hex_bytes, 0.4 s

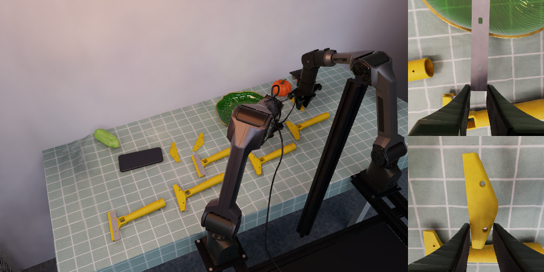R 390 960 1124, 1 100 1, 91 -1 41, 24. L 199 958 925, -4 97 25, 96 -3 29, 17. Camera 1016, 0 71 70, 100 0 0

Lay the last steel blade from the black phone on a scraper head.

800800800800800800CC37D2A438057F97F77D4E07
